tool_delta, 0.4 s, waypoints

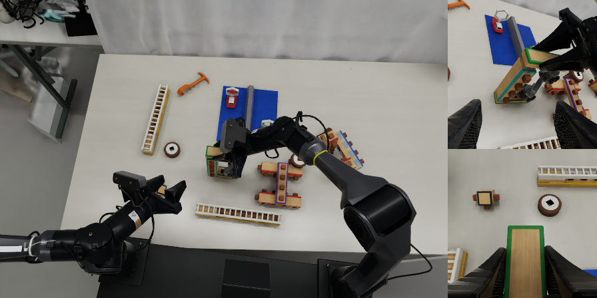R -1 780 326, -71 70 7, 9 0 100, 31. L -117 733 223, 52 48 71, 84 -42 -34, 62. Camera 950, 2 92 39, 100 -2 0

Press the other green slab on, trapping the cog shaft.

R502500496501499499469 L500500500500500500501
